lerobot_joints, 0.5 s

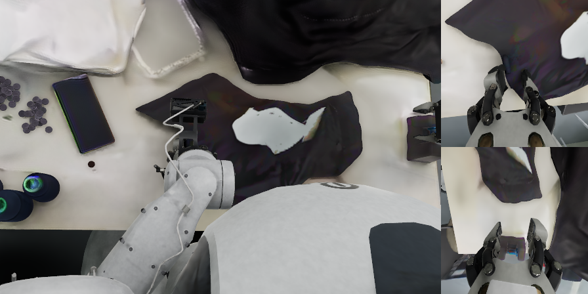R joints 53 -34 -111 -84 -63 -23 -43, 299 -467 150, 9 48 -87, 99 0 10, 56. L joints 102 -83 -51 -115 89 36 -66, 242 47 55, 37 -13 -92, -2 -99 13, 30. Camera 110 203 858, 17 -26 -95, -3 -96 26
{"right_j1.pos": 53.1, "right_j2.pos": -34.4, "right_j3.pos": -111.5, "right_j4.pos": -84.5, "right_j5.pos": -63.2, "right_j6.pos": -22.7, "right_j7.pos": -43.2, "right_grip.pos": 46, "left_j1.pos": 101.9, "left_j2.pos": -82.8, "left_j3.pos": -50.6, "left_j4.pos": -114.7, "left_j5.pos": 89.1, "left_j6.pos": 36.4, "left_j7.pos": -66.4, "left_grip.pos": 25}

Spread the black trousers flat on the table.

{"right_j1.pos": 53.1, "right_j2.pos": -34.4, "right_j3.pos": -111.5, "right_j4.pos": -84.5, "right_j5.pos": -63.2, "right_j6.pos": -22.7, "right_j7.pos": -43.2, "right_grip.pos": 47, "left_j1.pos": 97.1, "left_j2.pos": -86.9, "left_j3.pos": -49.6, "left_j4.pos": -117.8, "left_j5.pos": 96.7, "left_j6.pos": 35.6, "left_j7.pos": -82.9, "left_grip.pos": 21}
